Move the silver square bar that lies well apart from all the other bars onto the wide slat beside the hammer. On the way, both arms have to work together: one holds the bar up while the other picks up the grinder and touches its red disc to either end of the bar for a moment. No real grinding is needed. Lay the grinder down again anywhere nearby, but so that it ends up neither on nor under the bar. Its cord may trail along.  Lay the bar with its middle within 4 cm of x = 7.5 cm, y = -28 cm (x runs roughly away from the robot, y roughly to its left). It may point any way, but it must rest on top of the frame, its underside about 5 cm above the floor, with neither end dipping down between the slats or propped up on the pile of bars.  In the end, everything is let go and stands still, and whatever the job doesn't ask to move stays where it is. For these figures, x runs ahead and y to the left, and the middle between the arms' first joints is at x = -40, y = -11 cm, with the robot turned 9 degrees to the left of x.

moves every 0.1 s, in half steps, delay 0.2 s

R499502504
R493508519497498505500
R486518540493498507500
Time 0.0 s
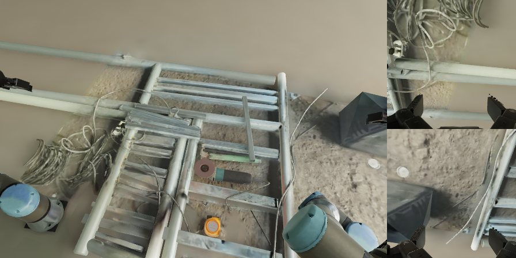C555 R671678381506588547401501513087 L327675424505587550400500510088

R473530565490496512500
R458544585486496512500
R436558602482494515500
R412576616479494511500
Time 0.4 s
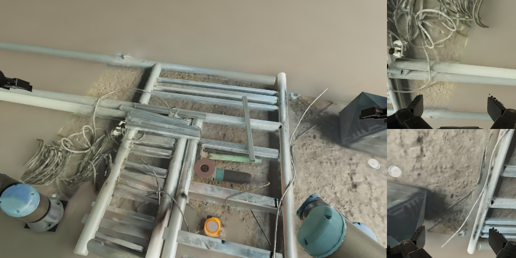C555 R667683392500591542401495511087 L327675424505587550400500510088

R384592624477494509500
R356608624475494506500
R329622616474494504500
R306634599478492499500
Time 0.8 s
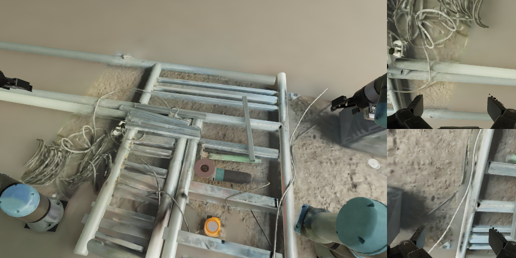C555 R651697411493595530401490508087 L327675424505587550400500510088

R291642577479492495500
R287644553481494493500
R294640528484494490500
R313628507488496490500
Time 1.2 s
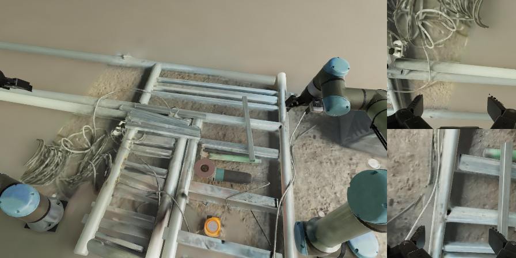C555 R610725429493599514400493505087 L327675424505587550400500510088

R339608493492496489500
R379584489495498493500
R426552490497498494500
R469524496
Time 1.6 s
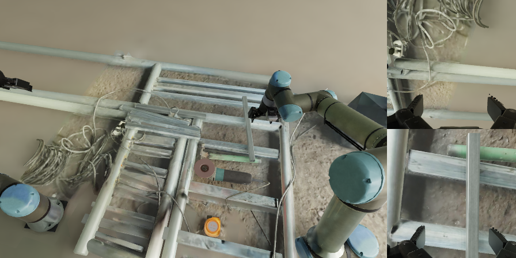C555 R580745429499600508400499502087 L327675424505587550400500510088

R492506499
hold
hold
hold
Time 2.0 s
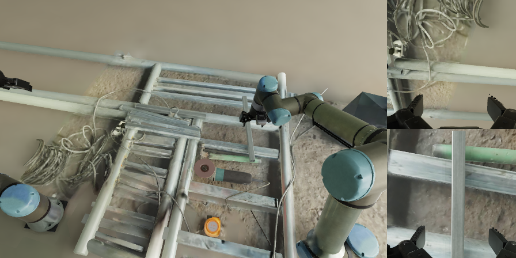C555 R576748428500600507400500502087 L327675424505587550400500510088

R497510508
R497516519
R496522527
R497520525
R497522525500498500469
R497522523500498502469
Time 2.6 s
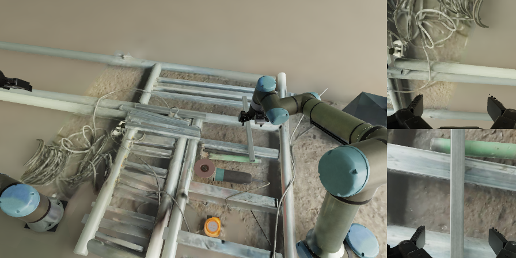C555 R575751431501600507400500502087 L327675424505587550400500510088

R497524523500500502471
R499524520500500500487
R499526518
R500528514
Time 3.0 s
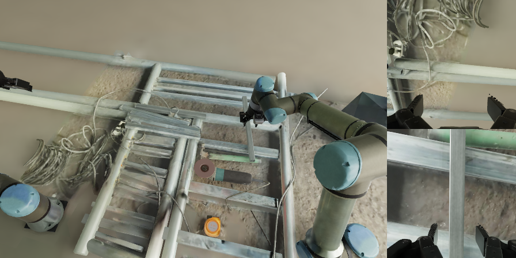C555 R575756435500600507400500502056 L327675424505587550400500510088

R497530510
R499530510
R499524506
R500518502
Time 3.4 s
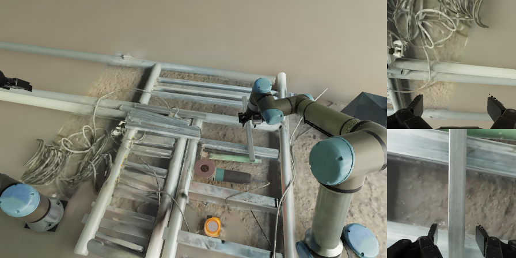C555 R574761438500600507400500501056 L327675424505587550400500510088

R500510500
R500506500
R500502500500500500460
R500500500500500500460
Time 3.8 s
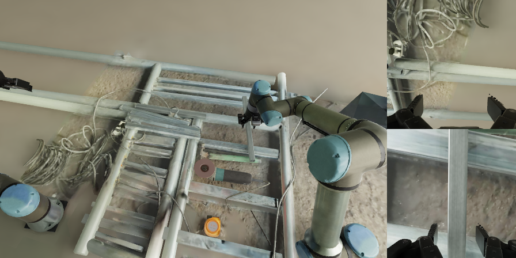C555 R574763438500600507400500501056 L327675424505587550400500510088

R500498500500500500460
R500496500500500500462
R500496500500500500474
R500496500500500500474
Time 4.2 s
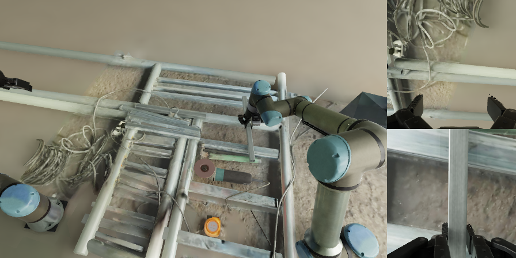C555 R574763438500600507400500501026 L327675424505587550400500510088

R500484502500500500474
R500472502
R500462502
R500462500
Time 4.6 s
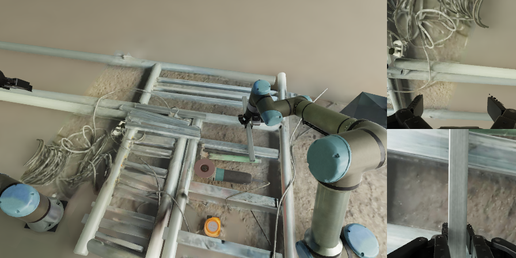C555 R574761438501600506400500501026 L327675424505587550400500510088

R500462502
R500462502
R500464502
R500464500
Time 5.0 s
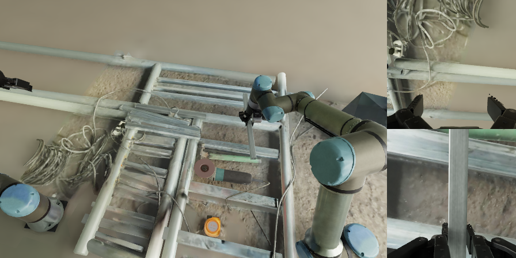C555 R574755438501600506400500501026 L327675424505587550400500510088

R500476502
R500486502
R500496502
hold
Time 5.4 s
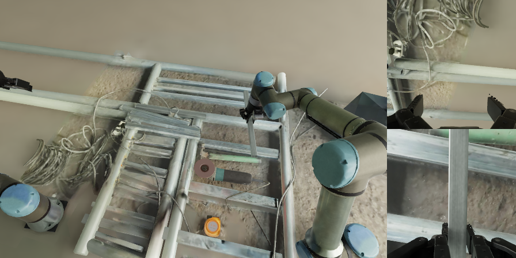C555 R574751438500600506400500501026 L327675424505587550400500510088

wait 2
R488492504502504502490
R461476510502510500490
R424452517500520500490
R391436518500528500490
R370426511500534500490
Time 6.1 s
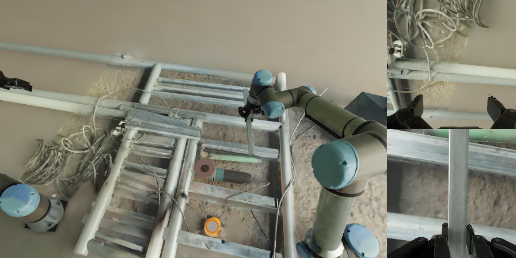C555 R568746440501600508400500507026 L327675424505587550400500510088

R363424500502534500490
R374428492500532498490
R397444487500526500490
R434464487500518500490
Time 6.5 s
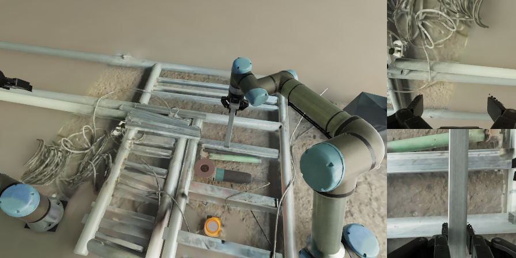C555 R547734441502600508403500526026 L327675424505587550400500510088

R469488492500508500490
R492500497
R500506500
R500504500
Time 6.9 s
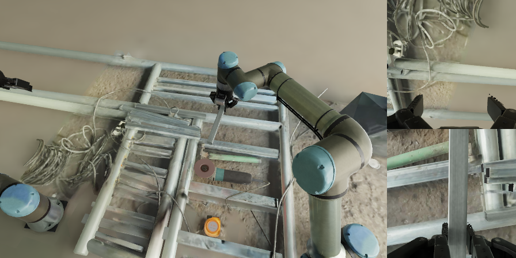C555 R536727439503600508406500535026 L327675424505587550400500510088

R500504500
R500504500
R500504498
hold
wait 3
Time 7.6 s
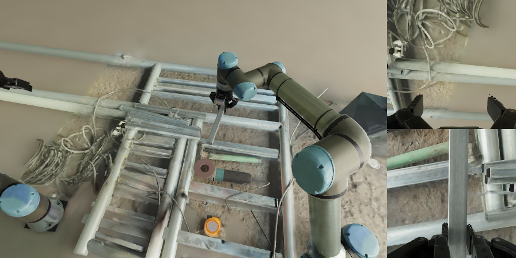C555 R536727439503600508406500535026 L327675424505587549401500510088

L511500506498504500500
L546500522496514503500
L597500541493528505500
L654504557489544510500
L707512561486556512500
L758524554482566515500
L803538529482574517500
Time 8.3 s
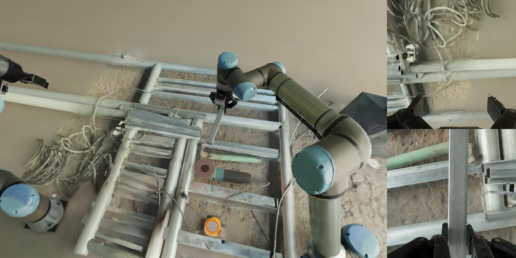C555 R536727439503600508406500535026 L346676432510589544404497529088

L705528509488550512500
L724540482488554514500
L769558449486564516500
L740554451490558514500
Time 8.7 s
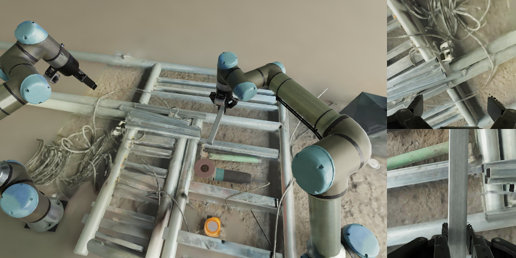C555 R536727439503600508406500535026 L393681437516594529424493565088

L733566418490556514500
L759584374490564516500
L728576384490556516500
L700584360492552515500
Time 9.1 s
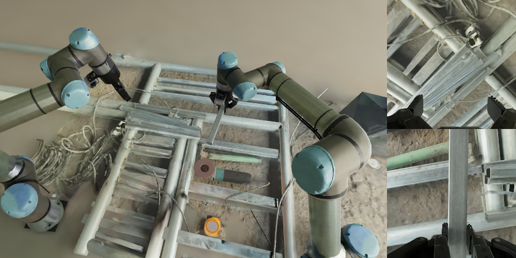C555 R536727439503600508406500535026 L445695422515598514459493591088

L703598323492556517500
L677586341494550513500
L639584343494544513500
L627588330494544513500
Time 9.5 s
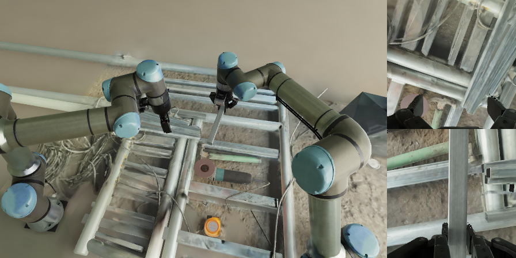C555 R536727439503600508406500535026 L482712392508600505494496600088

L610578349495538511500
L575566374497530508500
L557556391499526506500
L557556391497526508500
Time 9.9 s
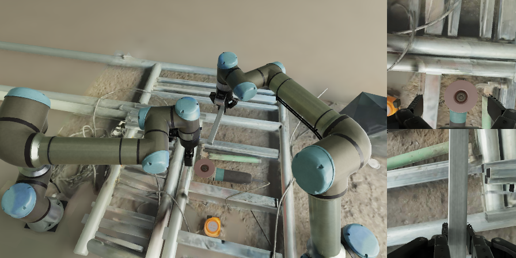C555 R536727439503600508406500535026 L499724369503600501514499599088

L522524454499512504500
L506506487
hold
hold
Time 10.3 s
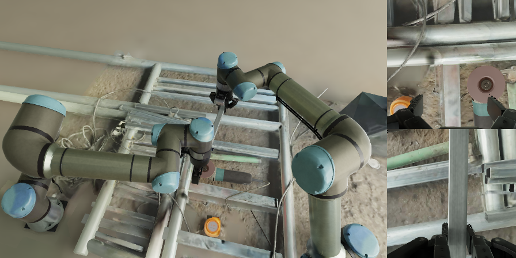C555 R536727439503600508406500535026 L506731355499600500526500597088

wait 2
L515510506
L555534520
L605568539
L635602555
L634620561
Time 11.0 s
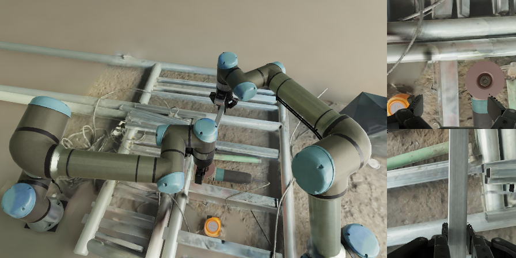C555 R536727439503600508406500535026 L515736358500600500526500597088

L610618559
L569586543
L529544522
L507512507
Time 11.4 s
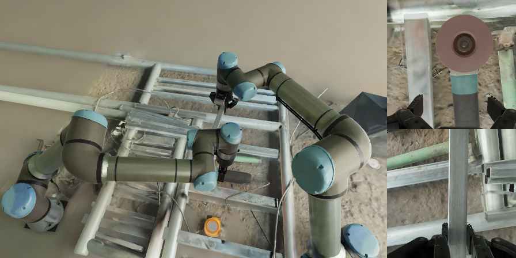C555 R536727439503600508406500535026 L534754367500600500526500597088

hold
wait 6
L501512506500496500493
L502522512500494500493
L504524514500494500494
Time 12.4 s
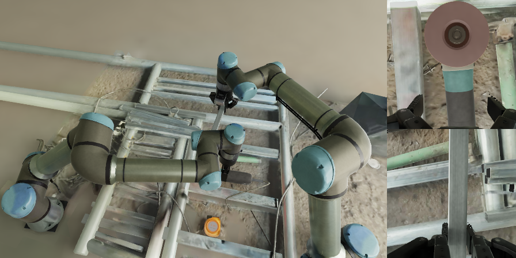C555 R536727439503600508406500535026 L536758369499600500526500597088

L501526508500496500500
L501528504500494500500
L500532502500494498500
L500530502
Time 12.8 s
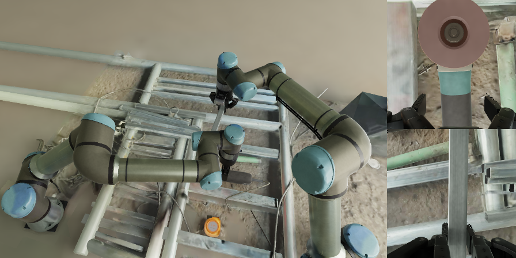C555 R536727439503600508406500535026 L537762371500600500522500598081

L500530502500496500500
L500530500
L500534500500494500500
L500528500
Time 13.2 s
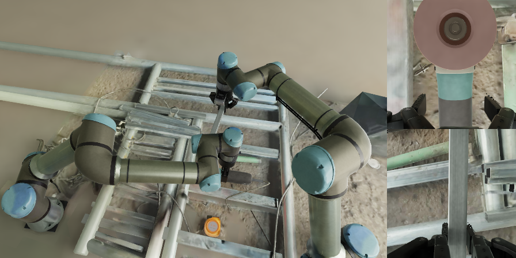C555 R536727439503600508406500535026 L537768371500600500519500598081

L500530500
L500530500
L498536500
L498530500
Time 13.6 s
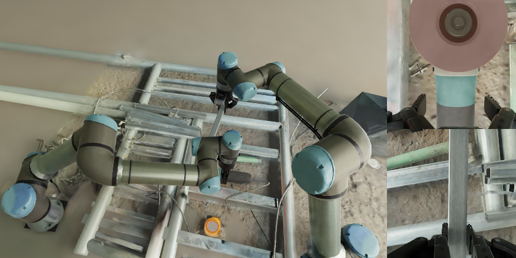C555 R536727439503600508406500535026 L537773371500600500518500598081

L498522500
L500514500
L500510500
L500506500
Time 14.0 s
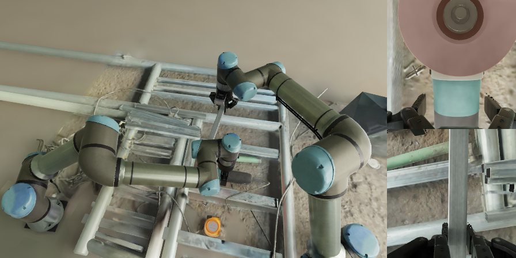C555 R536727439503600508406500535026 L537777372500600500518500598081

L500502500500500500460
L500500500500500500460
L500500500500500500460
L500498500500500500460
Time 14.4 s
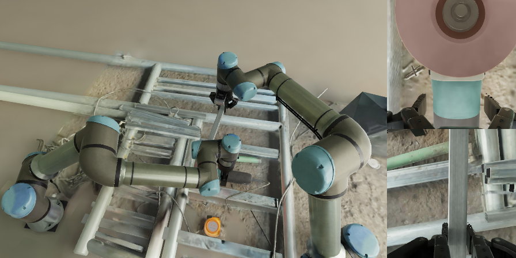C555 R536727439503600508406500535026 L537778372500600500518500598064

L500498498500500500460
L500498498500500500460
L500496498500500500460
L500496500
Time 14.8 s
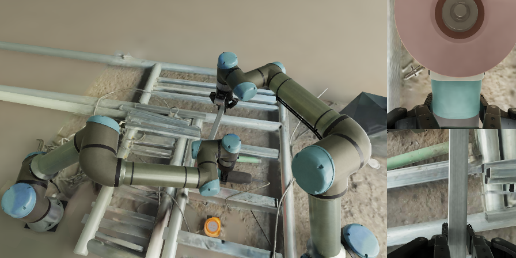C555 R536727439503600508406500535026 L537778372500600500518500598059

L500484500
L500472500
L500462502
L506458501
L507458505
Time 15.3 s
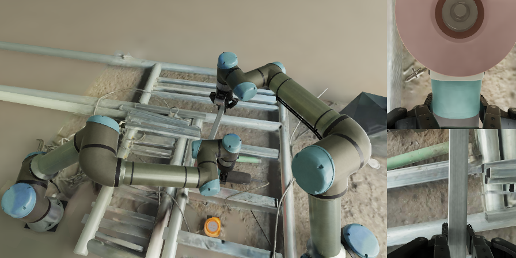C555 R536727439503600508406500535026 L536776372499600500518500598059

L507458507
L507454509
L505460507
L506460511
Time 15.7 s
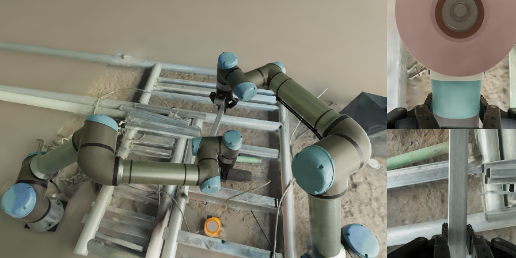C555 R536727439503600508406500535026 L536771372499600500518500598059

L506460515
L509456519
L506464515
L507468517
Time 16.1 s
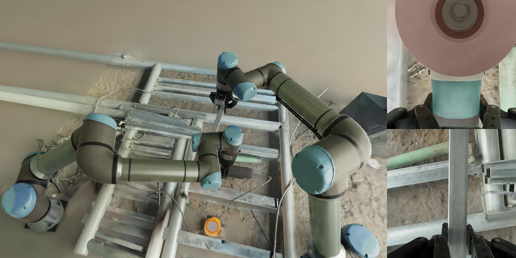C555 R536727439503600508406500535026 L537766375499600500518500598059

L505468521
L508464527
L505474521
L505474520
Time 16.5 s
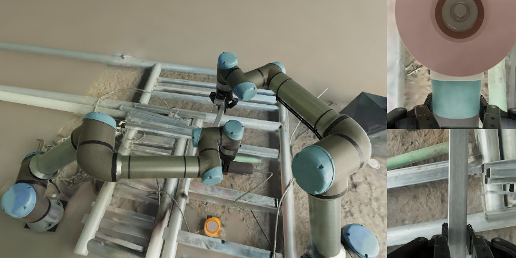C555 R536727439503600508406500535026 L537761378499600500518500598059

L505472518
L505468521
L505474518
L503484510
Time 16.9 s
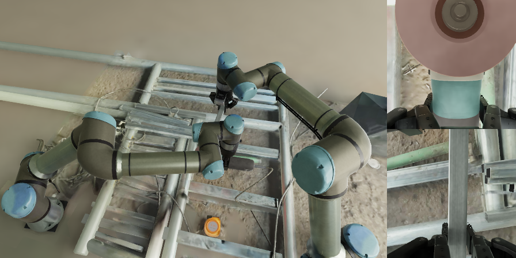C555 R536727439503600508406500535026 L537757381499600500518500598059

L505492503
L504494501
L504494501
L502492502
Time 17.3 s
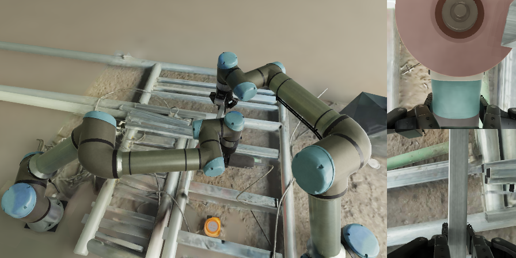C555 R536727439503600508406500535026 L537756383499600500518500598059

L502492502
L502492502
L502492502
L502494500
L502494500
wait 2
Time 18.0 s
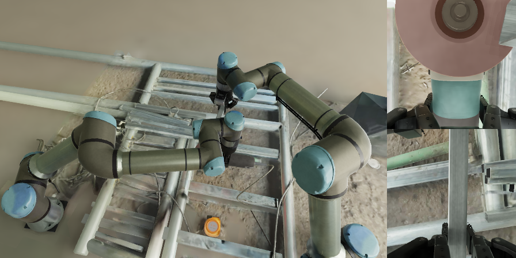C555 R536727439503600508406500535026 L538755383500600500518500598059

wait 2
L500494500
L500488500
L500482500
L500482500
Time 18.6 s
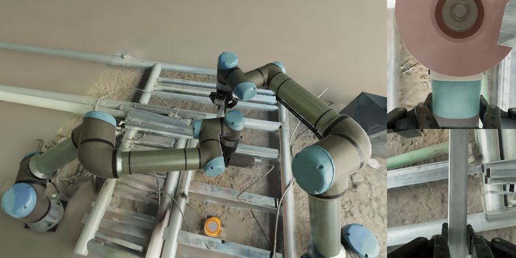C555 R536727439503600508406500535026 L538755383500600500518500598059

L500486500
L500492500
L500496500
L500496500
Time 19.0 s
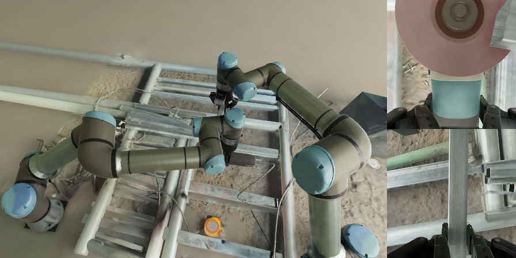C555 R536727439503600508406500535026 L538752383500600500518500598059

L500494500
L500496500
L500494500
L502494500
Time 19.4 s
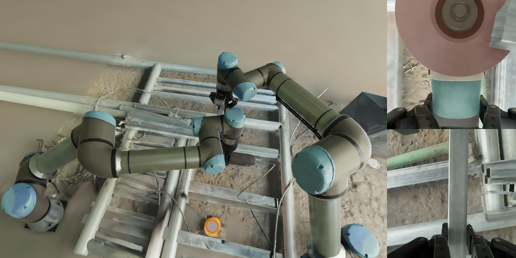C555 R536727439503600508406500535026 L538751383500600500518500598059

L500494500
L500494500
hold
hold
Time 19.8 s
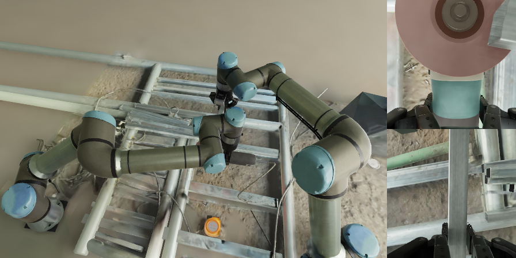C555 R536727439503600508406500535026 L538750383500600500518500598059

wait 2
L499512494
L500522486
L499528482
L499524482
L499524482
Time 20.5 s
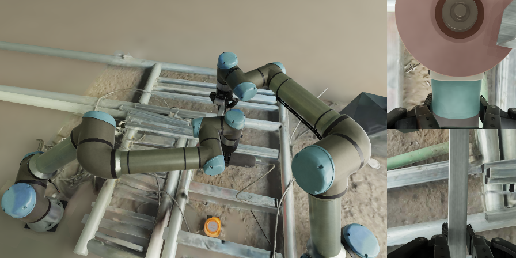C555 R536727439503600508406500535026 L538753381500600500518500598059

L501524480
L501526480
L499522482
L500524484
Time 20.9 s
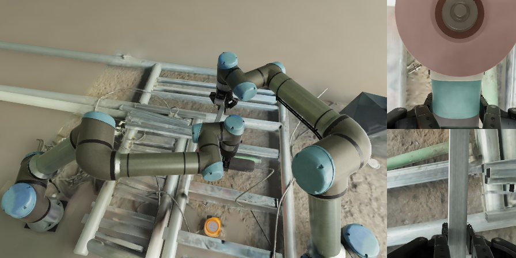C555 R536727439503600508406500535026 L537758377500600500518500598059

L500526484
L500528484
L500528484
L500528488
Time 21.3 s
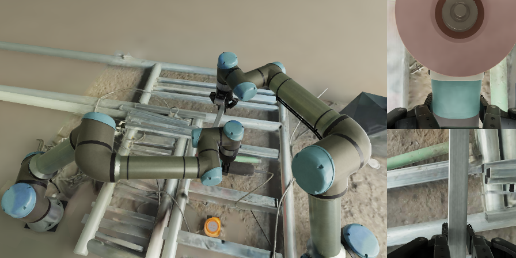C555 R536727439503600508406500535026 L537762375500600500518500598059

L501530490
L501534492
L499536492
L499538494
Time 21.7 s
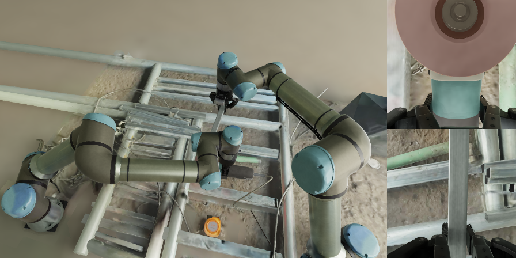C555 R536727439503600508406500535026 L537766373500600500518500598059

L499540496
L501540496
L499538496
L498532498
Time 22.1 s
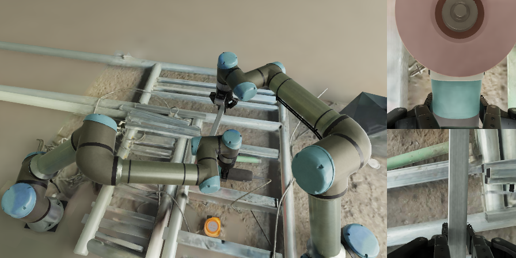C555 R536727439503600508406500535026 L537771372500600500518500598059

L500528500
L500520500
L500516500
L500510500500500502522
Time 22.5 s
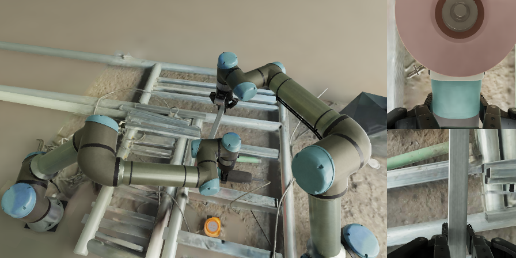C555 R536727439503600508406500535026 L537776372500600500518500598059

L500508500500500502522
L500508500500500502522
L498510498500500500516
L498510498
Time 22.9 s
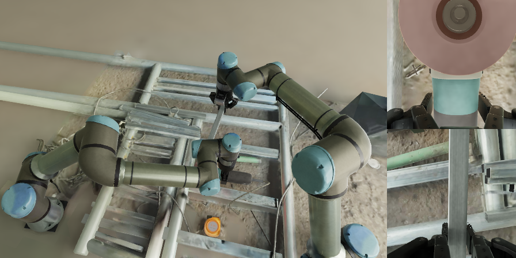C555 R536727439503600508406500535026 L537776372500600500518500598078

L498508498
hold
hold
hold
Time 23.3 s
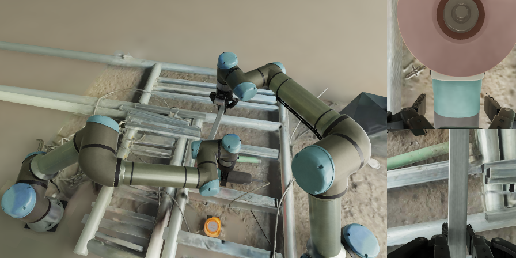C555 R536727439503600508406500535026 L537777372500600500518500598081

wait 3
L498490500
L500478500
L500466500
L502458502
L500458502
L502458502
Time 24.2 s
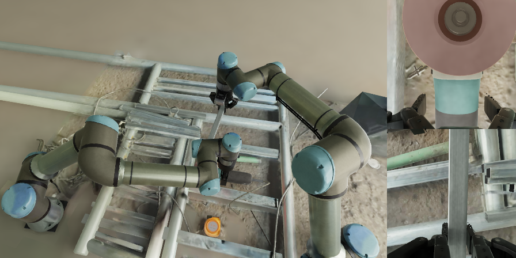C555 R536727439503600508406500535026 L537774371500600500518500598081

L502458502
L502460502
L500460500
L502458502
